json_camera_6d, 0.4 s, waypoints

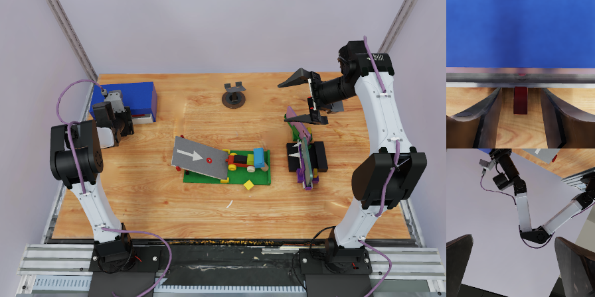R 165 -122 821, -74 20 65, 13 98 -15, 90. L -369 -89 1166, -4 -39 92, 100 -6 1, 39. Camera 958, -2 -52 -85
{"right": {"position": [0.165, -0.122, 0.821], "rotation": [0.663, 0.028, 0.748, 0.130, 0.980, -0.152], "gripper": 0.090}, "left": {"position": [-0.369, -0.089, 1.166], "rotation": [-0.054, -0.917, -0.395, 0.998, -0.064, 0.012], "gripper": 0.039}}

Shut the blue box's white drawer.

{"right": {"position": [0.165, -0.122, 0.821], "rotation": [0.662, 0.027, 0.749, 0.131, 0.980, -0.151], "gripper": 0.091}, "left": {"position": [-0.372, -0.110, 1.161], "rotation": [-0.054, -0.896, -0.440, 0.998, -0.065, 0.010], "gripper": 0.040}}
